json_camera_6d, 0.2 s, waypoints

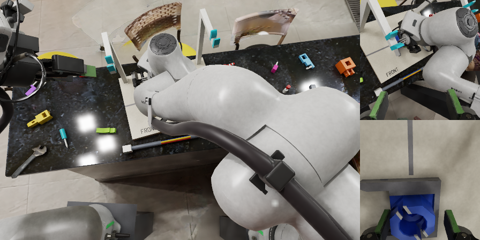R -46 -111 956, -1 23 97, -27 -94 22, 68. L -218 -101 561, 55 -4 83, 83 -3 -55, 73. Camera 917, -1 -32 -95
{"right": {"position": [-0.046, -0.111, 0.956], "rotation": [-0.963, 0.258, -0.075, -0.268, -0.939, 0.217], "gripper": 0.068}, "left": {"position": [-0.218, -0.101, 0.561], "rotation": [-0.047, -0.999, -0.013, 0.834, -0.032, -0.551], "gripper": 0.073}}

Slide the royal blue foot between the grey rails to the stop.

{"right": {"position": [-0.044, -0.113, 0.959], "rotation": [-0.963, 0.262, -0.069, -0.270, -0.939, 0.213], "gripper": 0.067}, "left": {"position": [-0.218, -0.101, 0.561], "rotation": [-0.048, -0.999, -0.014, 0.834, -0.032, -0.551], "gripper": 0.073}}
